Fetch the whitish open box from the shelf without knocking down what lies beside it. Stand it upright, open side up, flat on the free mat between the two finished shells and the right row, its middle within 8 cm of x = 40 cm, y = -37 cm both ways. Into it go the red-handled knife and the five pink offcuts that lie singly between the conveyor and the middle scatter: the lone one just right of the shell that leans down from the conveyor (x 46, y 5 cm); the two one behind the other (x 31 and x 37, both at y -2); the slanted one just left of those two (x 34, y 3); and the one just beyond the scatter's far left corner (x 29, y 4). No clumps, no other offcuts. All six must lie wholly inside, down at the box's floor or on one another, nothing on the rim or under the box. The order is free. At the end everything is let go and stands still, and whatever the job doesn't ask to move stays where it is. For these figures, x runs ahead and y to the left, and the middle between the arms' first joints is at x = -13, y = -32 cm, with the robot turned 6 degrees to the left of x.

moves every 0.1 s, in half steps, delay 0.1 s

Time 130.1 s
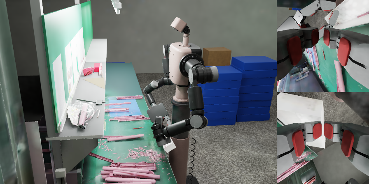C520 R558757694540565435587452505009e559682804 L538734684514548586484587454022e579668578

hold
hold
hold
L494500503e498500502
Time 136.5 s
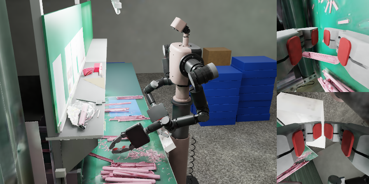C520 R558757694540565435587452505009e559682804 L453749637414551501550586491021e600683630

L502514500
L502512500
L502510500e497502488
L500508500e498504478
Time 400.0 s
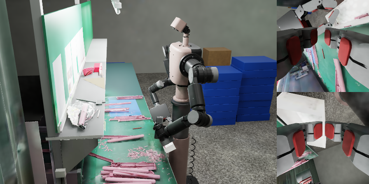C520 R558760694530569434593464505009e568684806 L538734682512549586484587453024e574657568

hold
hold
hold
hold
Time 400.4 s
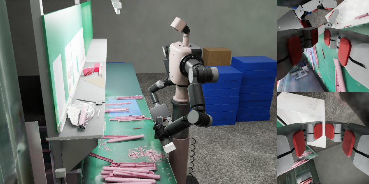C520 R558760694530569434593464505009e568684806 L538734682512549586484587453023e574657568

hold
hold
hold
hold
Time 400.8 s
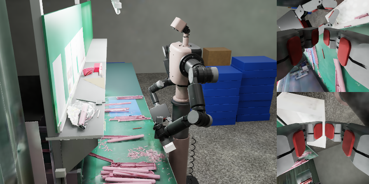C520 R558760694530569434593464505009e568684806 L538734682512549586484587453022e574657568

hold
hold
hold
hold
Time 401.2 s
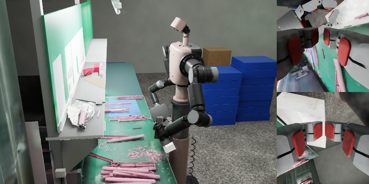C520 R558760694530569434593464505009e568684806 L538734682512549586484587453021e574657568

hold
hold
hold
hold
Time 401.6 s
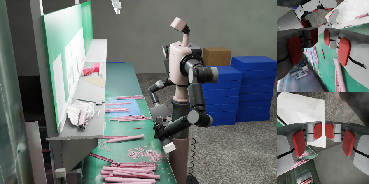C520 R558760694530569434593464505009e568684806 L538734682512549586484587453022e574657568

hold
hold
hold
hold
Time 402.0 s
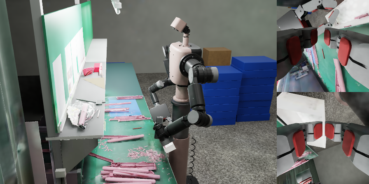C520 R558760694530569434593464505009e568684806 L538734682512549586484587453023e574657568

hold
hold
hold
hold
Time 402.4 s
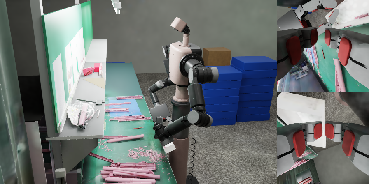C520 R558760694530569434593464505009e568684806 L538734682512549586484587453023e574657568

hold
hold
hold
hold
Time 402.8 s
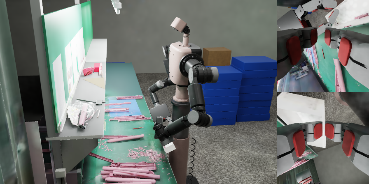C520 R558760694530569434593464505009e568684806 L538734682512549586484587453024e574657568

hold
hold
hold
hold
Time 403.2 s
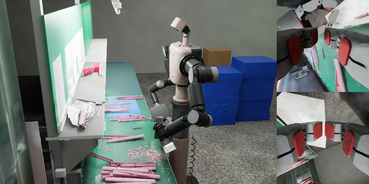C520 R558760694530569434593464505009e568684806 L538734682512549586484587453024e574657568

hold
hold
hold
hold
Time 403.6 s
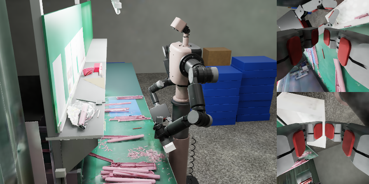C520 R558760694530569434593464505009e568684806 L538734682512549586484587453022e574657568

hold
hold
hold
hold
